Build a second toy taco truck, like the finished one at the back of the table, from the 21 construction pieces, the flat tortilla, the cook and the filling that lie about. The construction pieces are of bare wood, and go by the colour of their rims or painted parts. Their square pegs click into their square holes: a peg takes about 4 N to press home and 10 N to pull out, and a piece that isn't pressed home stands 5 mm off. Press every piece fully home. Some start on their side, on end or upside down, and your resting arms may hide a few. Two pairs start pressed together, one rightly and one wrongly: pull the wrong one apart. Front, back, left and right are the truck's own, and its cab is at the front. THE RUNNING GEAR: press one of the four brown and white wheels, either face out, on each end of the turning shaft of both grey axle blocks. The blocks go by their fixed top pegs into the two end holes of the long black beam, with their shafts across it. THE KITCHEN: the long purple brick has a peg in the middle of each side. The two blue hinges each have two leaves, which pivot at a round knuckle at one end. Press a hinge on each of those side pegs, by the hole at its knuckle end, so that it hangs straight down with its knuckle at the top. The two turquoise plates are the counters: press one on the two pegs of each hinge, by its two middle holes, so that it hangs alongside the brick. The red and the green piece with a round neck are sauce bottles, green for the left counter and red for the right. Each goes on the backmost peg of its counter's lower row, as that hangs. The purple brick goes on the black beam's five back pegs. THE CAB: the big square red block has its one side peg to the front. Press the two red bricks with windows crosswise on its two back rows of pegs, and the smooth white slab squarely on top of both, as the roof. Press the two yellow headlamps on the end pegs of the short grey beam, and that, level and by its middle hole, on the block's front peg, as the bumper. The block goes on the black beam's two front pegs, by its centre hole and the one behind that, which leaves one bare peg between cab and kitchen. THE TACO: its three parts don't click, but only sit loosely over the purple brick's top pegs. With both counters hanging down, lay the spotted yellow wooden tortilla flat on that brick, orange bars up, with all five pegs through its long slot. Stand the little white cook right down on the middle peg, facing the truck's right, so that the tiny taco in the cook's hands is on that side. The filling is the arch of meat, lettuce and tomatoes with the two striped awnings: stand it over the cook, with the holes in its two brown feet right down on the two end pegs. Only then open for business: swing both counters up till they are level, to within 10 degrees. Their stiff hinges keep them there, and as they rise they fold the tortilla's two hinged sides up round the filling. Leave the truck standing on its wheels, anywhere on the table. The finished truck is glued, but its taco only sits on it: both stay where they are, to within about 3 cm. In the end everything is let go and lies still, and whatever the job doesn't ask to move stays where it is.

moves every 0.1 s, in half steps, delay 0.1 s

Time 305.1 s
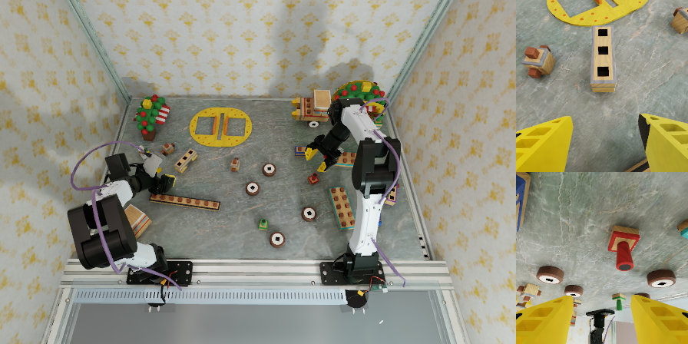C561 R553718379458586473559504420050 L422723374545564562583495445058

L524480551527502486500
L521478545522504491500
L525488537516504491500
L520492526512504493500
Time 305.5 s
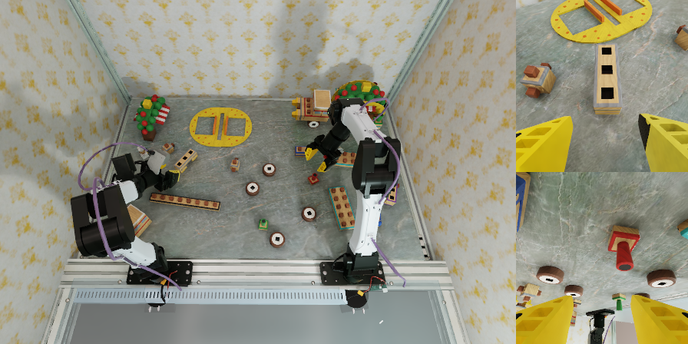C561 R553718379458586473559504420050 L425724379547557567583496445058

L516492523510504493500
L515492524511502495500
L516498523508502494500
L515498526509502496500
